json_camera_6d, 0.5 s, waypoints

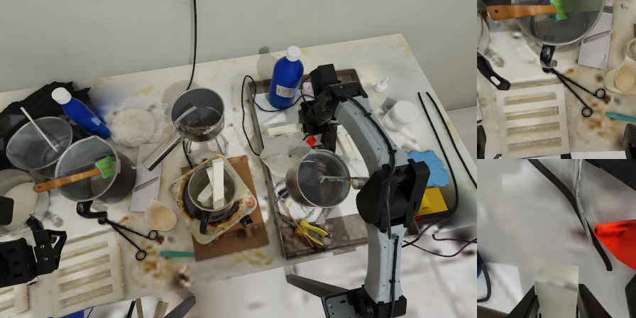R 210 -107 831, -14 16 98, 22 97 -13, 26. L -368 148 458, -9 -11 99, 98 -18 7, 98. Camera 794, 1 -36 -93
{"right": {"position": [0.210, -0.107, 0.831], "rotation": [0.965, -0.198, 0.172, 0.221, 0.967, -0.129], "gripper": 0.026}, "left": {"position": [-0.368, 0.148, 0.458], "rotation": [-0.168, -0.978, -0.120, 0.982, -0.177, 0.066], "gripper": 0.098}}

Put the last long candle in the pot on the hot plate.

{"right": {"position": [0.162, -0.145, 0.708], "rotation": [0.872, -0.490, 0.017, 0.482, 0.863, 0.152], "gripper": 0.000}, "left": {"position": [-0.368, 0.148, 0.458], "rotation": [-0.168, -0.978, -0.120, 0.982, -0.177, 0.068], "gripper": 0.098}}
